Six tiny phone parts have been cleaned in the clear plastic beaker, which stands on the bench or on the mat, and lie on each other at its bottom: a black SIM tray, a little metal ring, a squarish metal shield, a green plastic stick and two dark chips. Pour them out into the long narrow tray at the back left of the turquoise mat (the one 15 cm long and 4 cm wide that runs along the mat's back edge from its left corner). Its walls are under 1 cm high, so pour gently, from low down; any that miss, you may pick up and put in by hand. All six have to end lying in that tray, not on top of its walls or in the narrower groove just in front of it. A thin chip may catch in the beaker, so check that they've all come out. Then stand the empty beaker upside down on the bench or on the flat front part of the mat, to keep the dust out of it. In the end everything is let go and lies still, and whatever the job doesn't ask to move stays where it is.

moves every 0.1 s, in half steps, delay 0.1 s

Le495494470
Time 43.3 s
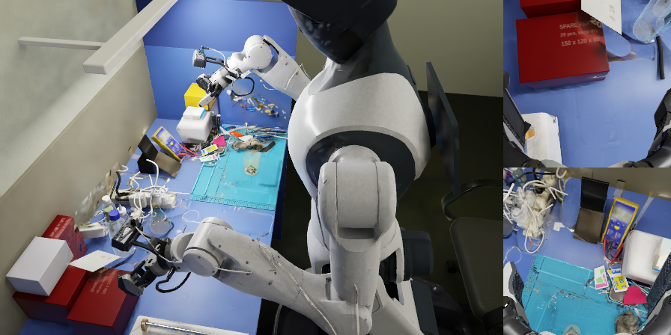C542 R454668525420559490489502599121e565680526 L428696382424560525531500595121e547689350

Le491488442
Le487482431
Le485478431
Le483476432
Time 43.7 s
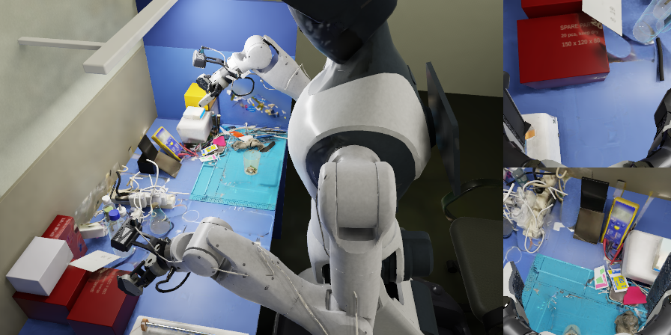C542 R454668525420559490489502599121e565680526 L428696382424560524530500595121e545687341

Le482472434
Le478464427
Le472458423
Le470452421
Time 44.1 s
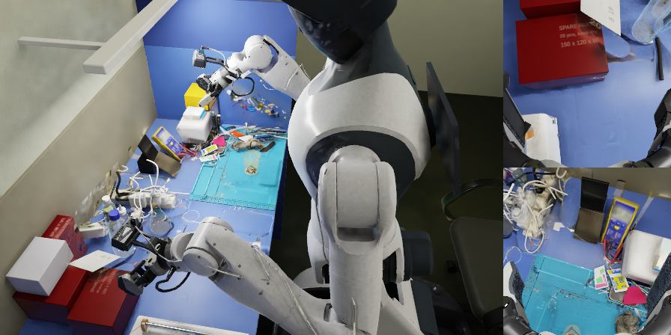C542 R454668525420559490489502599121e565680526 L428696382424560525531500595121e542682330

L501504497e468446422
L503504495e464442423
L502504493e463436428
L502504493e460434431
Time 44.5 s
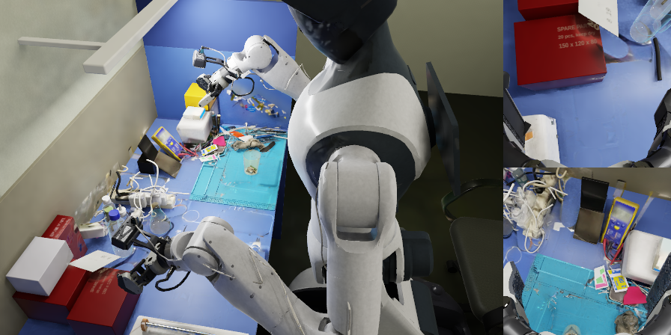C542 R454668525420559490489502599121e565680526 L428696383424559526532500595121e537675319

L501504491e469444447
L501506491
L501504491
L500504494
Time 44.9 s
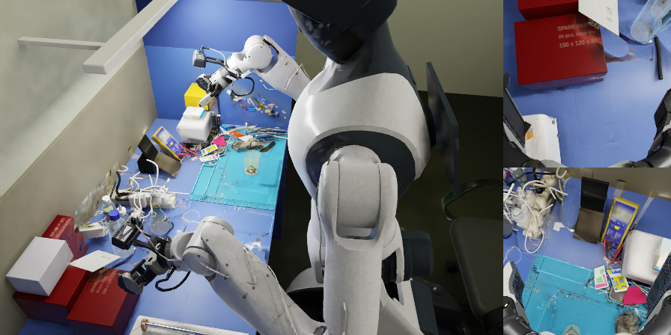C542 R454668525420559490489502599121e565680526 L428696382424560525532501595121e534669313

L501502496
hold
hold
hold
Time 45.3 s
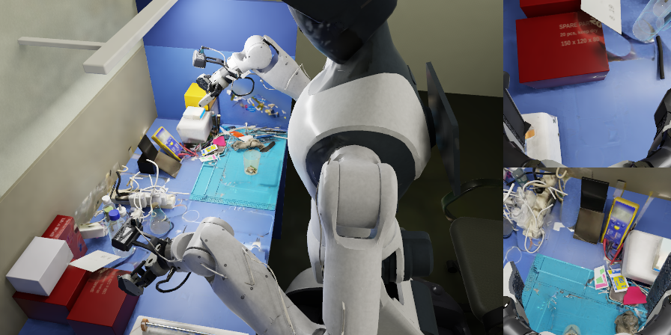C542 R454668525420559490489502599121e565680526 L428697382424560525531501595121e533667311

hold
hold
hold
L506500513500504500500
L512502526500508500500
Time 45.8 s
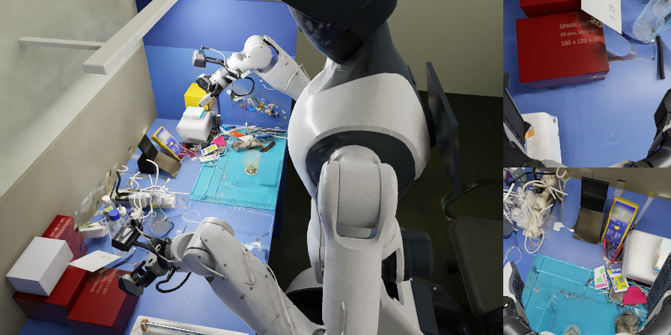C542 R454668525420559490489502599121e565680526 L428697382424560525531501595121e533667311

L527506554497516499500
L538508576497520499500
L552508601499528498495
L558510614497532497495
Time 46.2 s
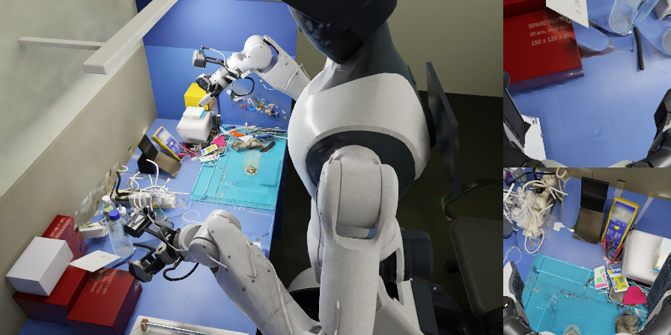C542 R454668525420559490489502599121e565680526 L433698391427561531540501592121e531668312

L560510620497532497495
L561508622499532498500
L560508620499532498500
L559510618497532499500
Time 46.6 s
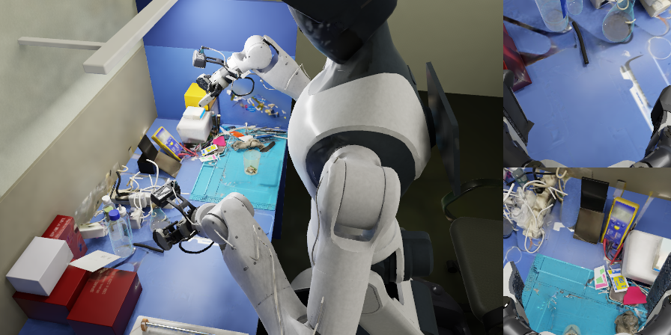C542 R454668525420559490489502599121e565680526 L447700418438563547562502578115e525674321

L559510618497532499500
L561512617497532497500
L559512618497532497495
L559510618497532499495
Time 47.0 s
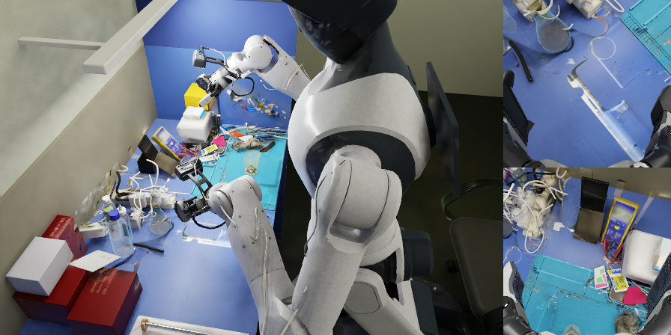C542 R454668525420559490489502599121e565680526 L460702442452565559578502562114e518679333

L559510616497532499495
L559512616497532497500
L559512616495532497500
L559510618496532499500
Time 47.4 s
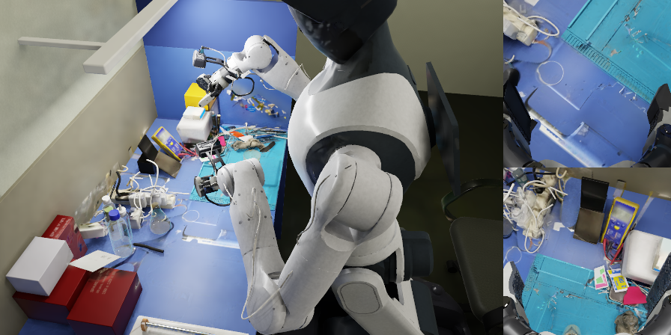C542 R454668525420559490489502599121e565680526 L472705466468567567591502542109e512682349

L559510618497532499500
L559512616497532497500
L557516610497528497500
L553518605497524499500
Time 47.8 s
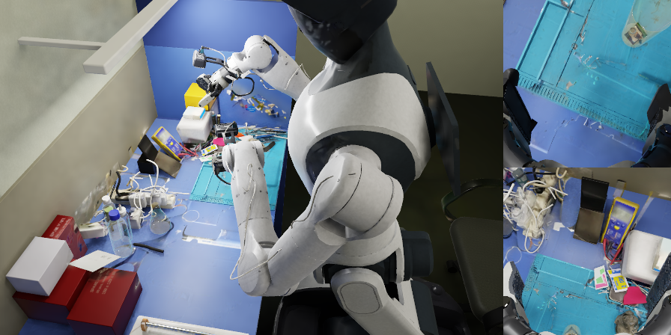C542 R454668525420559490489502599121e565680526 L484707489485569571598501520109e508680368

L551526597497522499500
L547530592497518499500
L541530577497514499500
L535526567497512499500
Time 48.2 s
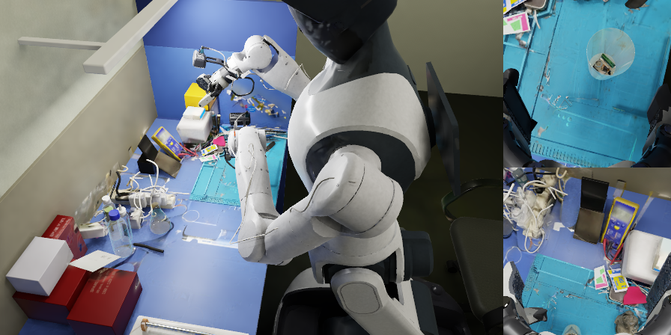C542 R454668525420559490489502599121e565680526 L493711507495570572600500507109e507677384

L522520545498508501500
L516514531498506501500
L506508513e490486514
L501502504e489490504
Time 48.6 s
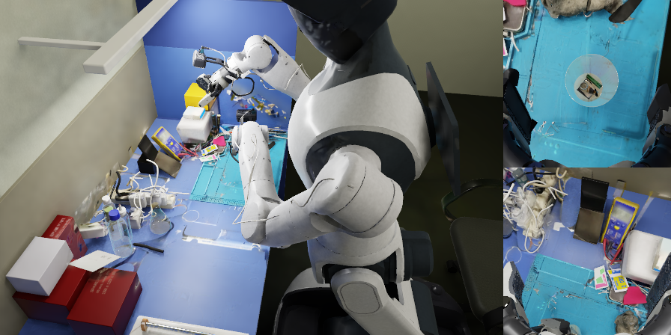C542 R454668525420559490489502599121e565680526 L499715517500570571600500500109e509674394

L497502499
hold
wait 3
L498508501500500500492
L499512503500500500492
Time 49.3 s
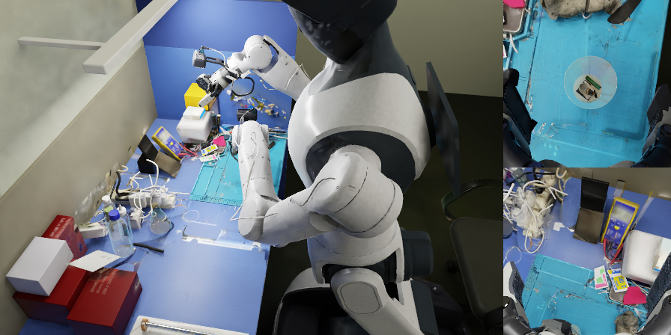C542 R454668525420559490489502599121e565680526 L499715518500570571600500500108e508673394

L501522504500500500491
L504528505500500500495
L506538505500500500492
L506542506500500500494e499494509
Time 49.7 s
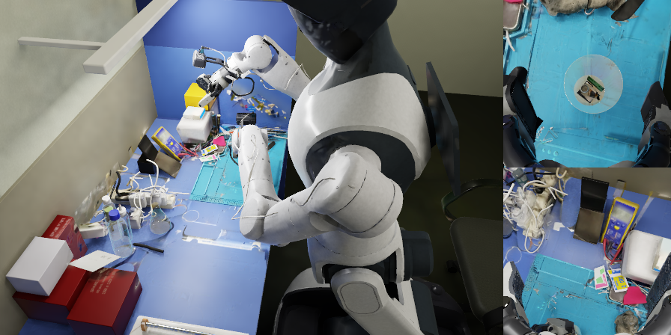C542 R454668525420559490489502599121e565680526 L499720518500570571600500500097e508673395

L506542505e497492511
L501534504
L504522505
L506514505
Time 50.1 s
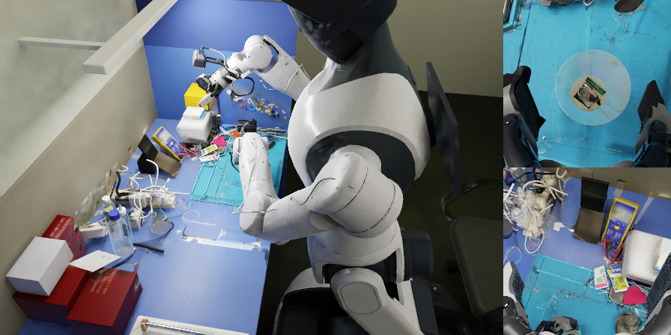C542 R454668525420559490489502599121e565680526 L499728519500570571600500501093e509672396

L505508503500502500460
L503502501500502500460
L503500501500500500460
L503498501500500500460
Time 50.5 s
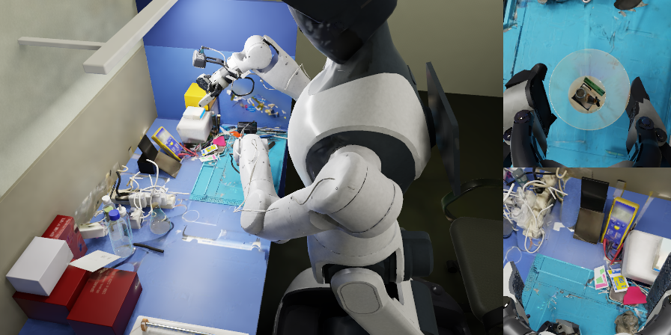C542 R454668525420559490489502599121e565680526 L499729519500570571600500500069e509672397

L503498501500500500460
L503498501500500500460
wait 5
L500490500
L500480500
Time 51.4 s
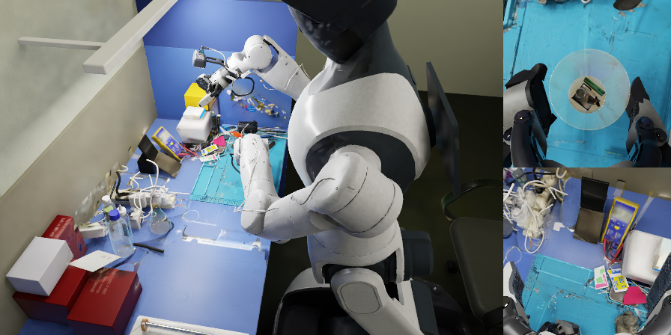C542 R454668525420559490489502599121e566679527 L500729520500571571600500500069e509672397

Re521474529 L497460499
Re528466537 L492446496
R503506503 L482436483511496501490
L473436466517490501490
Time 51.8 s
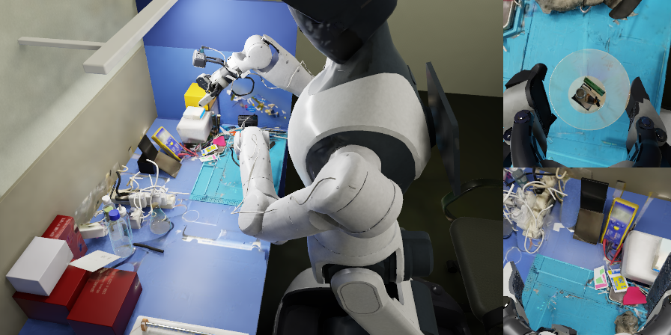C542 R454668525420559490489502599121e568676530 L500720519499570572600500501069e507672394

R500502494497496503463e524478522 L458452440521486502490
R501504489494494506463e532476522 L452458427528484504490e485530391
R505516484490488507475 L444468415531480505490e496528380
R506520471485482511494 L446470412531480505490
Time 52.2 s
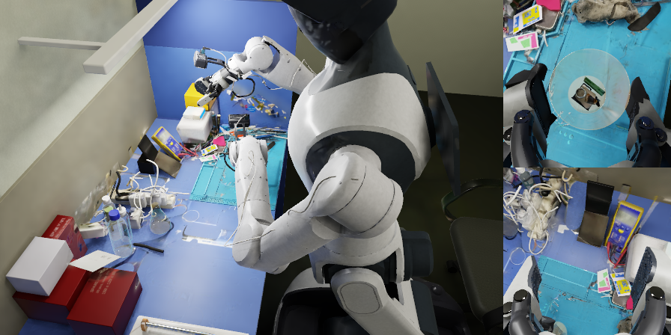C542 R454668523418556484484504599088e572675531 L491709507489555583599501512069e505677376

R507524462478478515500 L445472410532480503490
R507526456474476518500 L443472411532478503490
R508530458472476519500 L443472411530478503490
R507530456472474519500 L445472410530480503490
